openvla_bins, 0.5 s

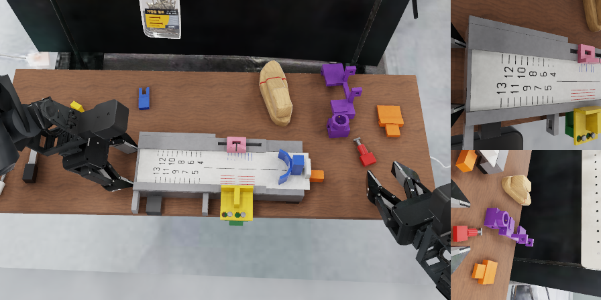R 274 45 849, -32 -67 67, 94 -30 15, 44. L -174 30 886, 57 36 74, -1 90 -43, 62. Camera 936, 0 -42 -91

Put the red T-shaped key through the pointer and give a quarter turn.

133 123 138 140 123 125 103 128 128 128 128 128 128 147
